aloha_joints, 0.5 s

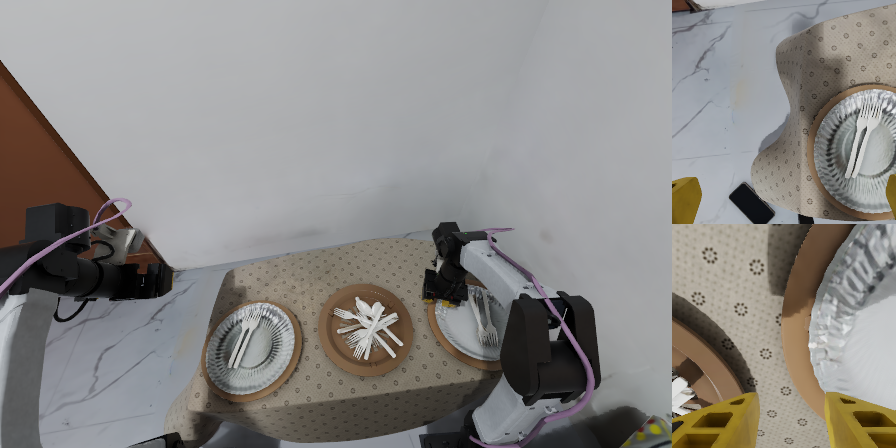R joints 0 99 75 -65 -1 18, 316 -304 91, 2 3 -100, -30 -95 -3, 33. L joints 13 78 98 -83 5 10, 279 360 303, 47 2 -88, 2 -100 -1, 94. Camera -47 -26 795, 69 -2 -73, -5 -100 -2
[0.225, 1.358, 1.710, -1.445, 0.088, 0.183, 1.00, 0.003, 1.732, 1.313, -1.130, -0.025, 0.309, 0.35]

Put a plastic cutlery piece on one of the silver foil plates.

[0.225, 1.358, 1.710, -1.445, 0.088, 0.183, 1.00, 0.306, 1.874, 1.532, -1.234, -0.011, 0.878, 0.34]
